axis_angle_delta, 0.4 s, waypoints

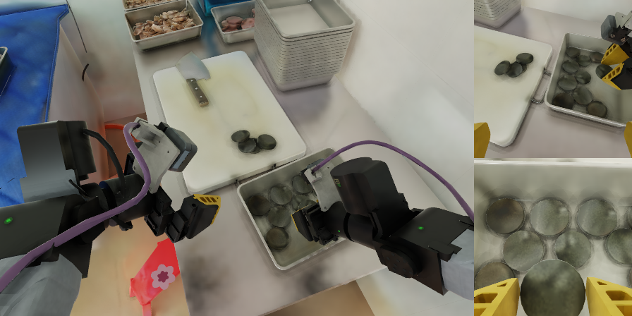R 275 -50 78, 55 33 -77, 52 -86 -1, 43. L 254 158 218, 57 -67 -48, -75 -66 2, 93. Camera 27 81 593, 58 3 -81, 3 -100 -1

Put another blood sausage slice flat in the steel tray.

right position: -0.1 0.3 -4.3; rotation: -0.54 0.84 0.00 11.1; gripper: 3.8
left position: 0.0 -0.1 0.0; rotation: -0.38 0.93 -0.02 0.2
